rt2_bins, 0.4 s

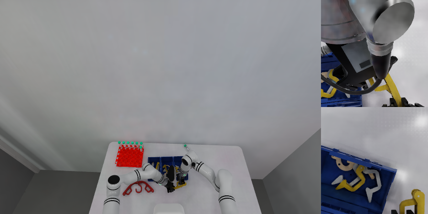R 373 -85 80, -6 12 -99, -94 -33 2, 19. L 330 -40 76, -3 -45 -89, -100 7 0, 12. Camera -58 28 1317, 68 1 -73, -1 -100 -2

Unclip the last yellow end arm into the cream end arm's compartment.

0 128 129 123 127 128 130 255 128 128 128 128 128 128 255
